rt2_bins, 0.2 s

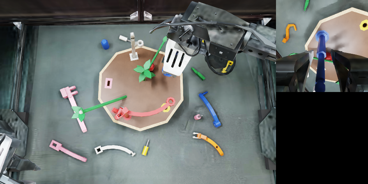R 222 -87 144, 0 1 -100, -93 38 0, 31. L -76 248 212, -20 -46 -87, 93 -37 -1, 24. Camera 2 5 718, 22 1 -98, -1 -100 -1

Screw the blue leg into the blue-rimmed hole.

0 128 128 128 129 128 202 127 128 128 128 128 128 128 157
